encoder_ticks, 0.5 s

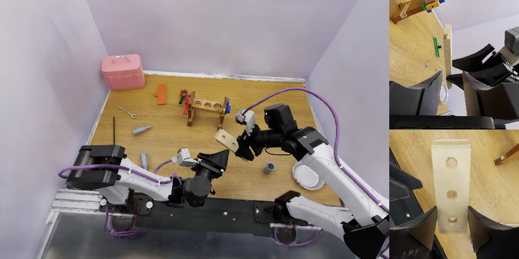R joints 31 57 55 -46 -25 -21, 187 -121 187, 29 67 -68, 89 -45 -7, 52. L joints -92 87 34 48 -75 -77, 149 -53 202, 96 -29 -2, -7 -29 95, 36. Camera -171 36 843, 54 2 -84, 6 -100 2
2399,2700,2671,1523,1765,1812,52,1005,3034,2440,2596,1196,1174,36

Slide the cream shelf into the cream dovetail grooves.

2399,2700,2671,1523,1765,1812,11,1031,3067,2430,2645,1229,1179,36
